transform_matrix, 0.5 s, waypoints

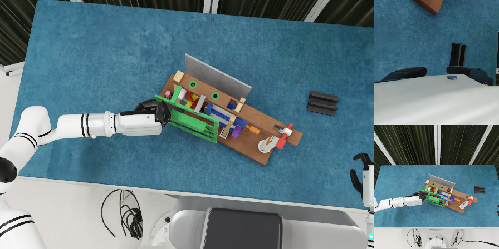R 335 -415 196, 51 30 -81, 84 2 54, 27, tips -9 77 132, -8 127 138, -15 90 84, -33 89 79, -52 94 76. L 448 113 224, 85 -32 -42, -32 -95 7, 9, tips -8 76 132, -5 111 139, 6 84 87, 23 85 82, 42 91 79. Camera 202 15 1118, 21 2 -98, 10 -99 0
right matrix: -0.174 0.844 0.507 0.335 0.954 0.018 0.298 -0.415 0.243 0.536 -0.809 0.196; gripper: 0.027; thumb: -0.009 0.077 0.132; index: -0.008 0.127 0.138; middle: -0.015 0.090 0.084; ring: -0.033 0.089 0.079; little: -0.052 0.094 0.076
left matrix: 0.421 -0.318 0.849 0.448 -0.070 -0.945 -0.319 0.113 0.904 0.075 -0.421 0.224; gripper: 0.009; thumb: -0.008 0.076 0.132; index: -0.005 0.111 0.139; middle: 0.006 0.084 0.087; ring: 0.023 0.085 0.082; little: 0.042 0.091 0.079

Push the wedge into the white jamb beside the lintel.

right matrix: -0.174 0.844 0.507 0.335 0.954 0.018 0.298 -0.415 0.243 0.535 -0.809 0.196; gripper: 0.032; thumb: -0.009 0.078 0.132; index: -0.008 0.126 0.138
left matrix: 0.367 -0.383 0.848 0.457 -0.146 -0.924 -0.354 0.097 0.919 0.006 -0.395 0.228; gripper: 0.000; thumb: -0.008 0.076 0.133
